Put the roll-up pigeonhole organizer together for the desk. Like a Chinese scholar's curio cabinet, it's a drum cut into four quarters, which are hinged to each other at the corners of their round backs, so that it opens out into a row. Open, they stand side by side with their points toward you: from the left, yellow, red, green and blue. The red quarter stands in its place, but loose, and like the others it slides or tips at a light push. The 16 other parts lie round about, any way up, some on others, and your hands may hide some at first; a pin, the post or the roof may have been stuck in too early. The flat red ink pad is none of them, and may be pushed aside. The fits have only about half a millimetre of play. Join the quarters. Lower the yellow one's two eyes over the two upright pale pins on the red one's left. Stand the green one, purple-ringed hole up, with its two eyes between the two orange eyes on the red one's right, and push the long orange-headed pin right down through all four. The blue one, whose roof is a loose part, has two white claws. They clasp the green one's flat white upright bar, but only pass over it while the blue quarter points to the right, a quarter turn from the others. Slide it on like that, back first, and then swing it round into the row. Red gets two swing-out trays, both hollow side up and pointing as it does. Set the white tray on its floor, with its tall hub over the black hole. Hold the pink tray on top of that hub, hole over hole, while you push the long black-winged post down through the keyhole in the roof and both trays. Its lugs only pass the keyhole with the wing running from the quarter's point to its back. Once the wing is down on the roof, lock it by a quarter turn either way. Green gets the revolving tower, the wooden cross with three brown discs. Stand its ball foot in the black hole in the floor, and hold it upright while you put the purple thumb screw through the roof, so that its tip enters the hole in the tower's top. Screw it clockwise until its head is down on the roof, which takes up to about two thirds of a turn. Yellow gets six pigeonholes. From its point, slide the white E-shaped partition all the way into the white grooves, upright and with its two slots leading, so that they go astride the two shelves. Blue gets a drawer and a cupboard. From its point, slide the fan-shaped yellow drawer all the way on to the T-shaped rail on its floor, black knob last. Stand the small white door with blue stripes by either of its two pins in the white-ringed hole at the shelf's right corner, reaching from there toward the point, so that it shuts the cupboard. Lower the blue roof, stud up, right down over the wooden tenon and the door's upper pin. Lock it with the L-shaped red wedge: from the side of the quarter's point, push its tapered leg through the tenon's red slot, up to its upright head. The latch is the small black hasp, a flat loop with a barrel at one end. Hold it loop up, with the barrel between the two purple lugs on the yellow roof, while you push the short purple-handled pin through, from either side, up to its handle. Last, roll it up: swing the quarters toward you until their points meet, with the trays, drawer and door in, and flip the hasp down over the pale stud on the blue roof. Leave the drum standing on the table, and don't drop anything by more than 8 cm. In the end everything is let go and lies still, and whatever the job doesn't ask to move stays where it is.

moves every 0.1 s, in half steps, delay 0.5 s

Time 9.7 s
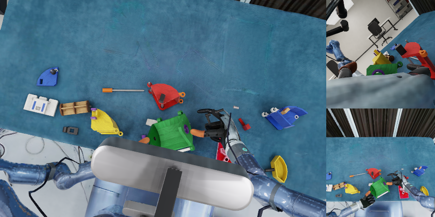C579 R523724283405508529526567569093e587635222 L489748270561458567552585506068e387684247

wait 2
R489508496
R478516493
R480514492500500498500
R485512495
R485512497
R484512493
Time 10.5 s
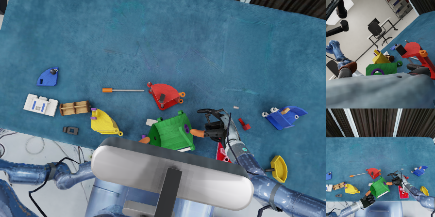C579 R523725283405508529526567569093e587636222 L489747270561457567553585506068e387684247

R487510495
R491508496
R491508496
R491508496
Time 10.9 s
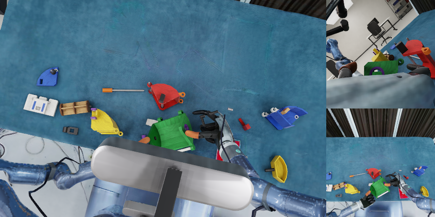C579 R519727282405508529527567569093e585639225 L489747270561457567553585506068e387684247

R488508494
R493506495
R498504498
hold
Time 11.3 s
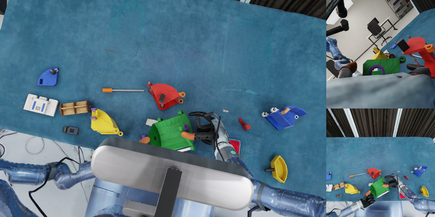C579 R516729281405508529527567569093e584642228 L489747270561457567553585506068e387684247

hold
hold
hold
R500500498500498500460
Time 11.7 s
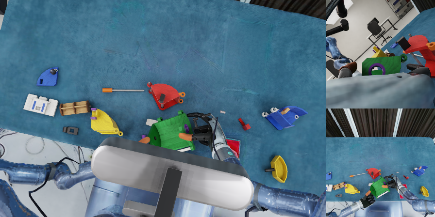C579 R515730280405508529527567569093e584643229 L489747270561457567553585506068e387684247

R500500498500500500460
R502500500500500500460
R502500502500500500460
R500500502500500500460
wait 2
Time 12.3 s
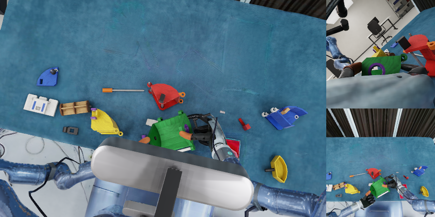C579 R514730280405508529527567569072e584643229 L489747270561457567553585506068e387684247

hold
hold
L500500500500500500528
L500500500500500500528
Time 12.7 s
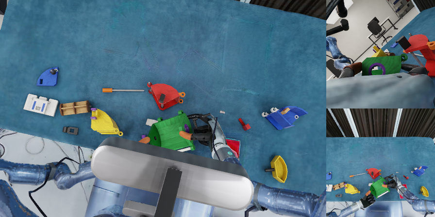C579 R514730280405508529526567569072e584643229 L489747270561458567553585506068e387684247

L500500500500500500523
L498504498498500500506
L498504498
L498504498
L498504500
L498504500
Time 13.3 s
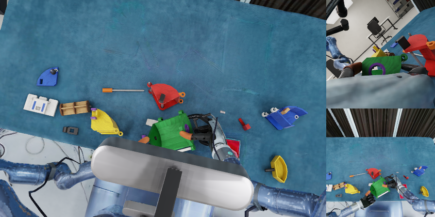C579 R515730280405509529527567569072e584643229 L489746270561457567553584506081e387684247

hold
hold
hold
hold
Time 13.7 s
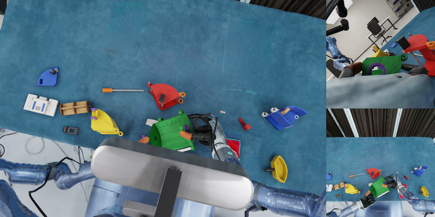C579 R515730280405509529527567569072e584643229 L489747270561457567553584506083e387684247

L487508487
L475516473
R506496501505494493490 L469520470
R511490502509488488490 L468516475500498498500
R519484504517480478490 L470508486495496495500
R524480505522472470490 L474500496492494494500
R528478508524468468490 L477490507489490488500
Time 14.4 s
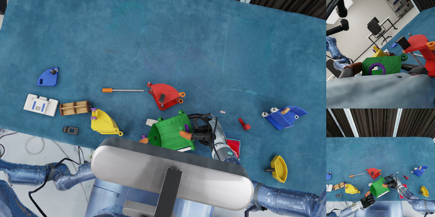C579 R515730280405508529527567569072e584643229 L488748268561458567553585505083e387684246

R529480510525468468490 L474486514482486486500
R527488510524470468490 L464478521473480479500
R527494510522470470490 L454472525465474473500
R523498513521470475490 L454470523462472470500
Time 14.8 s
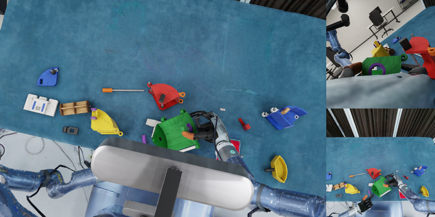C579 R518727281403520516525554580072e584639227 L481751264558459570555583503083e385684244

R523504513521472475490 L454470525462470470500
R522510514521472477490 L458472524462470470500
R520514516519472477490 L462474521462472470500
R517526519519470477490 L465476518465472471500
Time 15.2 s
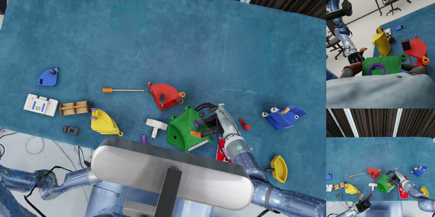C579 R522724283407538502517537591072e585634224 L475748267543466584565576496083e384682245

R513532522520468479490 L465476518465472473500
R514546526520464479490 L465478518465472473500
R513556530520462479490 L465478518465474473500
R511560528516466482490 L467478518465474473500
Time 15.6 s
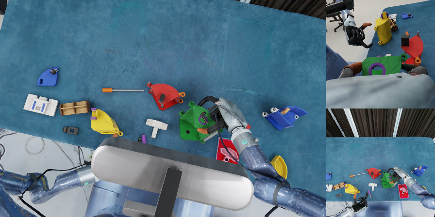C579 R527725286417554490502520598072e587636222 L466743272518487597582557492083e382679245

R508560525515470484490 L467478518466472475500
R504548518511476487490 L465478518465472473500
R498536511510480492490 L466478520465472473500
R495516505505490497490 L464476522465472473500
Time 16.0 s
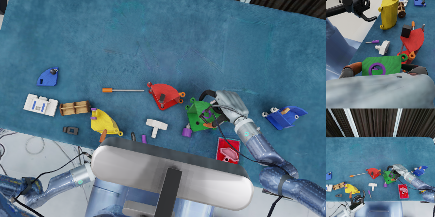C579 R530731292429568481481507598072e590645221 L460739275499512599592538497083e380675244

R496506499 L464476522463470472500
R498502498 L461472525460468470500
R498500500 L459472526458468468500
L453468529460468468500
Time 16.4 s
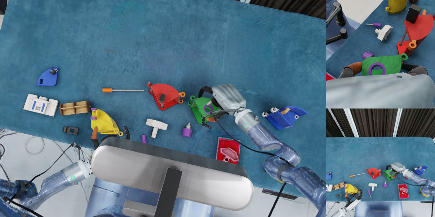C579 R532742298440576476463500593072e589656224 L452736279484543589598518509083e377669243

L451466529458466468500
L448464532458466470500
L446464535460468470500
L446466533466472475500
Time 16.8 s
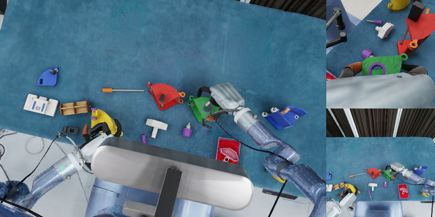C579 R531743298441577475461500592072e588657226 L446732282480568570597503525083e375661243

L448468532469476480500
L449476530481474478500
L443482529492472475500
L434492525498464464500
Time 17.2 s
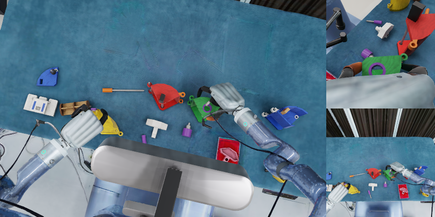C579 R531742298441577475461500592072e588657226 L436726288489593534585491551083e376643244

L427494529503458458500
L424498527502454454500
L427498529502452454500
L428498527502454456500
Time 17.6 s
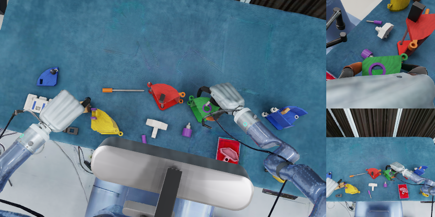C579 R531743298441577475461500592072e588657226 L427722293501598517574488566083e377633242

L433498523502458456500
L441498521502464465500
L451498519502470471500
L464498514501478479500
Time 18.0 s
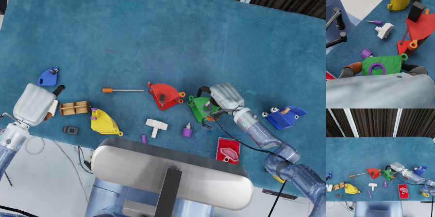C579 R531743298441577475461500592072e588657226 L412721298525595521544470584083e373640237

L471500509501484485500
L487500505502492491500
L495500503
L500498502
